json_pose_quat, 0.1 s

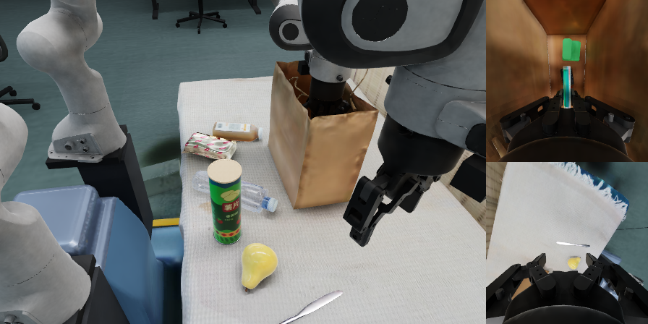R 538 -371 318, -1 0 -100, -89 -45 1, 85. L 602 24 165, 0 0 -100, 100 6 0, 15. Camera 330 -603 636, 10 75 -65, 99 -13 0
{"right": {"position": [0.538, -0.371, 0.318], "rotation": [0.004, 0.853, -0.522, -0.002], "gripper": 0.085}, "left": {"position": [0.602, 0.024, 0.165], "rotation": [0.001, -0.686, -0.728, 0.001], "gripper": 0.015}}

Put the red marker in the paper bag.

{"left": {"position": [0.605, 0.027, 0.111], "rotation": [-0.002, -0.686, -0.728, 0.000], "gripper": 0.000}}
